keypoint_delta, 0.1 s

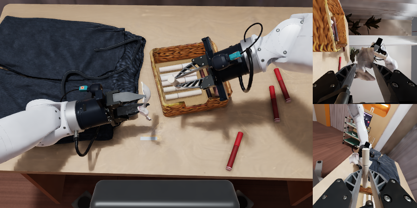R 43 645 414, -91 41 -9, -25 -36 90, 14. L -38 698 388, 98 -13 14, -13 -99 -2, 38. Camera 851, -1 88 48, 100 1 0

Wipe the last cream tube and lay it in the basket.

R498506495489478510497491487 L509499501505537500495461498
